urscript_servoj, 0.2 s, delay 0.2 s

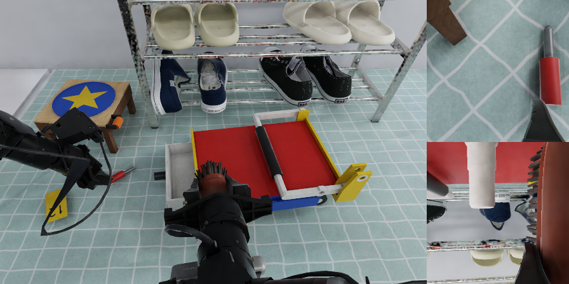R joints 78 107 -68 -75 63 -64, 253 48 178, 89 13 -43, -14 99 1, 42. L joints 12 103 -59 -39 42 89, 377 297 57, 32 -34 -88, -74 -67 -1, 40. Camera 6 48 538, 69 0 -72, -1 -100 -1
servoj([1.3695, 1.8601, -1.1797, -1.3165, 1.1044, -1.1150]) # right
rq_move(147) # right
servoj([0.2058, 1.7932, -1.0236, -0.6821, 0.7254, 1.5576]) # left
rq_move(152) # left

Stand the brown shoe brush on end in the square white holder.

servoj([1.3743, 1.8749, -1.1669, -1.3277, 1.1217, -1.0787]) # right
rq_move(255) # right
